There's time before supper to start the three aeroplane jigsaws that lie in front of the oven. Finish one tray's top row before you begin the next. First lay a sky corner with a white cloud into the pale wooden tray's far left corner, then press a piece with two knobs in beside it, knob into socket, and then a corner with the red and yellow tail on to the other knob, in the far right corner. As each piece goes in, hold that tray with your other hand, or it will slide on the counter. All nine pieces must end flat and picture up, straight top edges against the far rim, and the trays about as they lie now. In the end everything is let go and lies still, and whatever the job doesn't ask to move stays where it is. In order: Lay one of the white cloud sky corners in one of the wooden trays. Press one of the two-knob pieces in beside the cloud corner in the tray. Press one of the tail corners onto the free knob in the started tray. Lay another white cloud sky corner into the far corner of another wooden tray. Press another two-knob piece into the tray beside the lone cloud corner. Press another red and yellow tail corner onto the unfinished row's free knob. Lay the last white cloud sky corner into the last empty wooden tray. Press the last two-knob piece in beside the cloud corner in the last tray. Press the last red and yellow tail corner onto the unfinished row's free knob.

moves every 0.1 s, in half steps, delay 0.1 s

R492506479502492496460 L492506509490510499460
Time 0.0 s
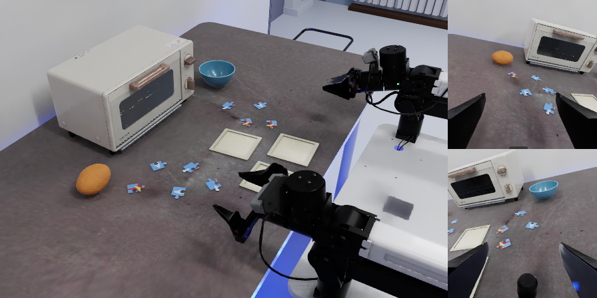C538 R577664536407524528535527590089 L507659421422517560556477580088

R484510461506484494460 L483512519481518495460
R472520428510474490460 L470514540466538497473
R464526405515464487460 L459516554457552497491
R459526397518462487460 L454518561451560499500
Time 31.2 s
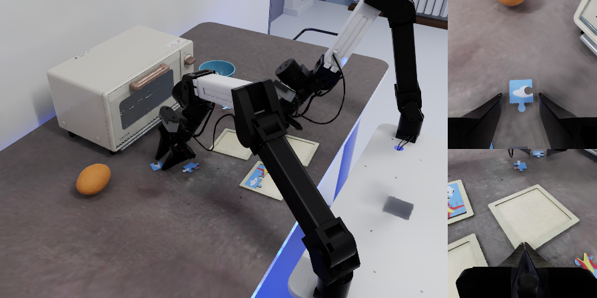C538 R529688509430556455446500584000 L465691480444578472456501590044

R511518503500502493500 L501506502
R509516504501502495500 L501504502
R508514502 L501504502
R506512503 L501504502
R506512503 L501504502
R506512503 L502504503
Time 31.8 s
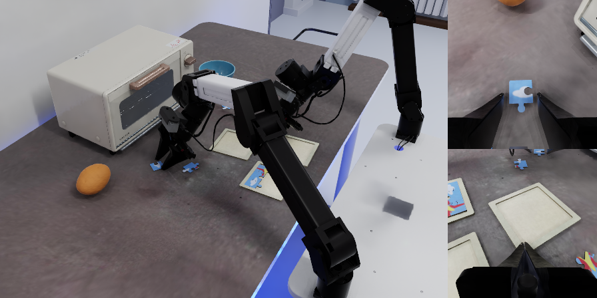C538 R530689509431557455446501584000 L465691480444578472456500590042

R506510503 L502504503
R506510503 L503504501
R505510501 L503504501
R503506501 L503504501
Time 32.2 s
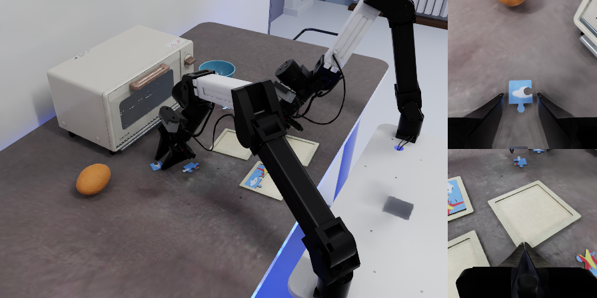C538 R530689509431557456446501584000 L465691480444578472456500590042

R503506501 L503504501
R503506501 L503504501
R503506501 L503504501
R503506501 L503504501
R503506501
R503504501
R503504501
R503504501
R503504501
R502504499
hold
L501502502501500497479
L501500502501500497479
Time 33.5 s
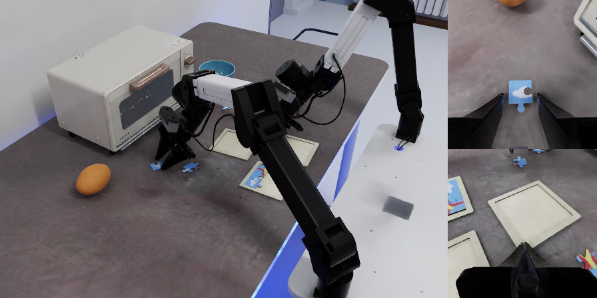C538 R530689509431557456446501584000 L465691480445579472456501590033

L501498502500502500488
L501494502500502500493
L498482501498502501493
L499470503498502501493
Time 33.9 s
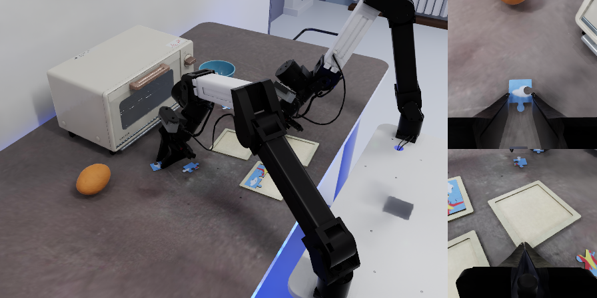C538 R530689509431557456446501584000 L465691481446580473456500590028

L497452499
L493436495495502507490
L508438502496512509490
L526446508495524507490
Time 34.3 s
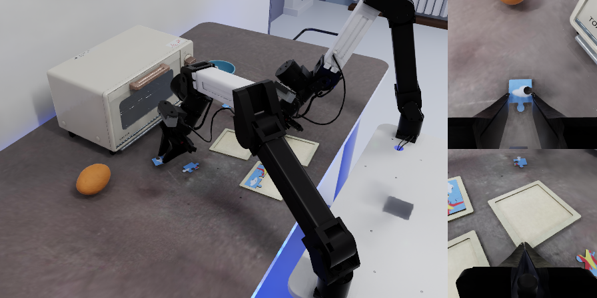C538 R530689509431557456446501584000 L467687481449583475457501590028

L557454531500546507490
L578456547502560508490
L589462557506568506490
L587466558506570506490
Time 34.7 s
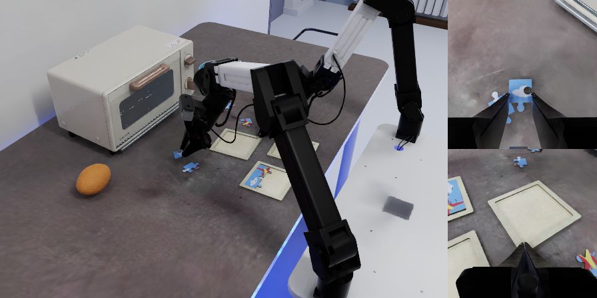C538 R530689509431557456446501584000 L485684487449586494490501599028

L579474553506566506490
L577480553506562506490
L560488544504550507490
L544494537505540509490
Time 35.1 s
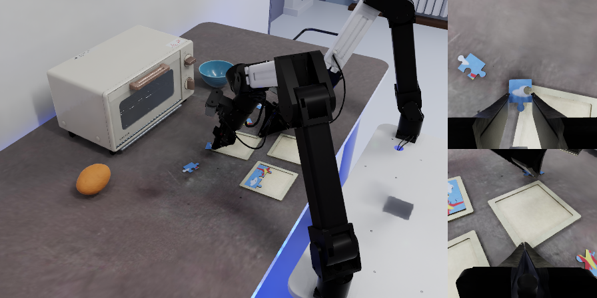C538 R530689509431557456446501584000 L504686496456588516529497596028

L519492524504526511490
L504486519505516513490
L492478514500506507490
L484476509494502501490
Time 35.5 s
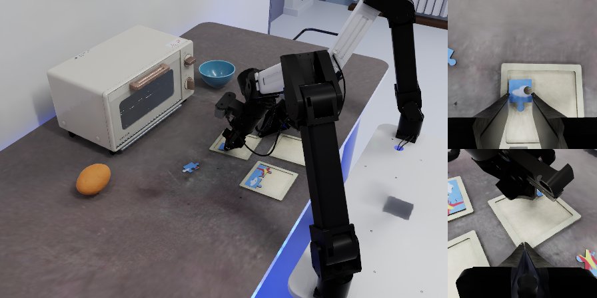C538 R530689509431557456446501584000 L509689499460589522541496591028

L483478503493500504490
L482480497495500507490
L480478498498498513490
L481478499501498513490
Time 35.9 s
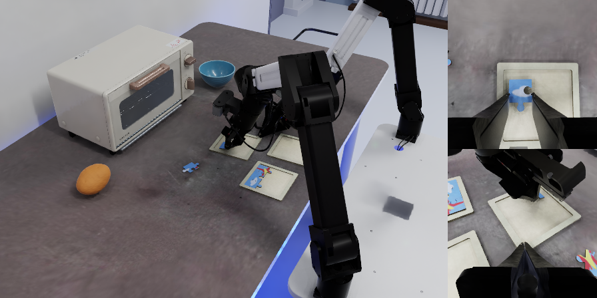C538 R530689509431557456446501584000 L509689499465591520542496591028

L479478500501498513490
L480476502501498513490
L483478503500500512490
L489484502500500507490
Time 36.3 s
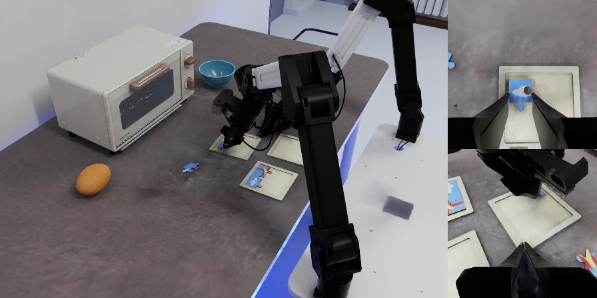C538 R530689509431557456446501584000 L507688499461590520541498591028

L495492499
L497496499
hold
hold
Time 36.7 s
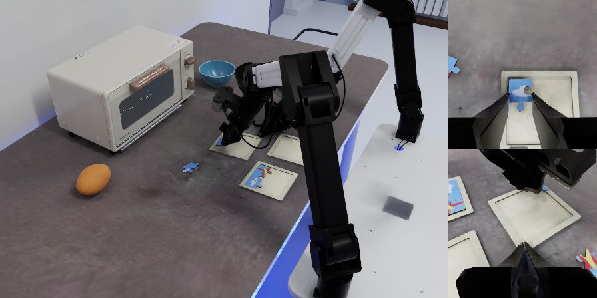C538 R530689509431557456446501584000 L507687499460589519541499591028

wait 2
R504506502 L500510500499502498490
R506510503501500495500 L500518500497504495490
R509514504503500494500 L500520500496504493490
R513518506504500491500 L500520500498504492490
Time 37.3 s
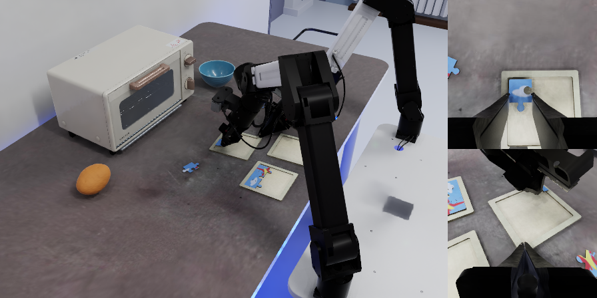C538 R530689509431557455446500584000 L506688499461590519543500590028

R511518507504502491500 L496512498498502492490
R510518506504502491500 L495508499497500495490
R511518507504504491500 L494508497
R511518507502504492500 L495506496499502498490
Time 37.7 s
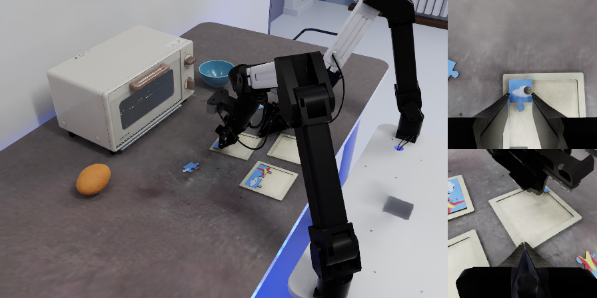C538 R530689509432557455445500583000 L505689499463591518543500590028

R511518507502504492500 L499506498502502503490
R510518506502504492500 L503508501504500507490
R511518507502504492500 L501506502504500507490
R511518507502504492500 L501506502504500507490
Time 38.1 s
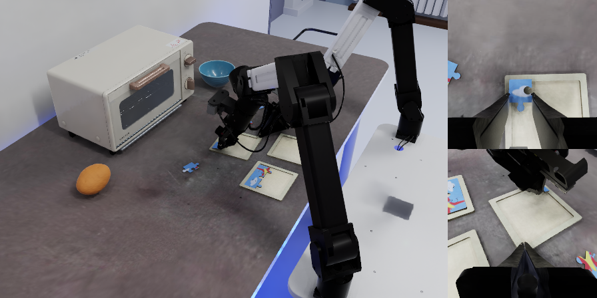C538 R530689509432557455445500583000 L504689498459589519543500590028

R507512505501504495500 L501504502504500502514
R506508503500504496500 L503502501501500502510
R503504501499504498500 L504492502503500501508
R502500499497504499500 L505480501
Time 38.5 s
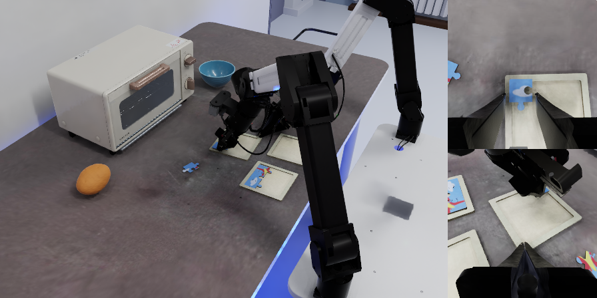C538 R530689509431557455445500583000 L504689498458588520543500590038

L487474482502510503508
L470474460502518503507
L439484431504536502500
L420494414506550503500
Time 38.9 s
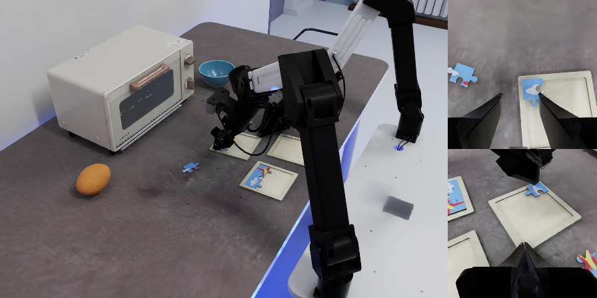C538 R530689509431557455446500584000 L499685490459588525553501585045

L428500428506548503500
L448500449507542505500
L475500477506532503500
L485498490505522501500
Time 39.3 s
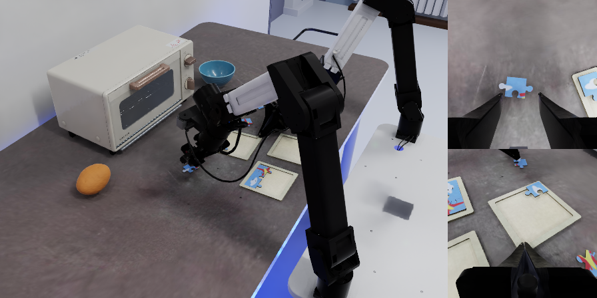C538 R530689509431557455446501584000 L487685475464587535570501571045

L498500504500514496500
L501504506492506491500
L503506505493504492500
L507508500497502495500
